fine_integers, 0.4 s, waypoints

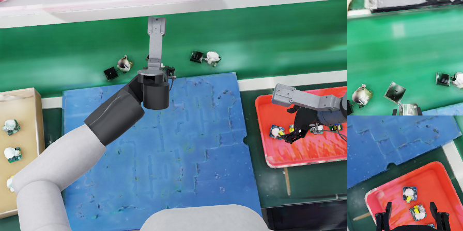R 350 -291 111, 14 31 -94, 90 -43 -1, 70. L 561 37 80, 55 -9 -83, -15 -99 1, 37. Camera 93 47 1085, 31 -3 -95, -10 -99 0
34981,-29071,11084,-24659,-15630,-4241,6993,56076,3721,7968,29477,-2151,9031,3660

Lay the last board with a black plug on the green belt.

34843,-29633,12210,-24680,-15630,-4289,7034,58869,3330,7040,29503,-2141,9031,0
